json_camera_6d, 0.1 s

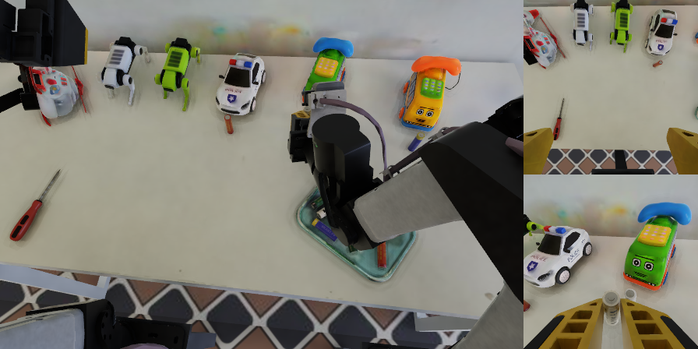R 81 -104 574, -15 -69 71, 99 -12 10, 12. L -243 -128 334, 9 0 100, 99 5 -9, 94. Camera 545, -4 -45 -89
{"right": {"position": [0.081, -0.104, 0.574], "rotation": [-0.011, -0.715, -0.699, 0.988, -0.115, 0.102], "gripper": 0.012}, "left": {"position": [-0.243, -0.128, 0.334], "rotation": [0.046, -0.999, -0.007, 0.995, 0.046, -0.089], "gripper": 0.094}}

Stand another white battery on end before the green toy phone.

{"right": {"position": [0.085, -0.090, 0.600], "rotation": [-0.084, -0.724, -0.685, 0.988, -0.148, 0.036], "gripper": 0.000}, "left": {"position": [-0.243, -0.129, 0.334], "rotation": [0.045, -0.999, -0.008, 0.995, 0.046, -0.090], "gripper": 0.094}}
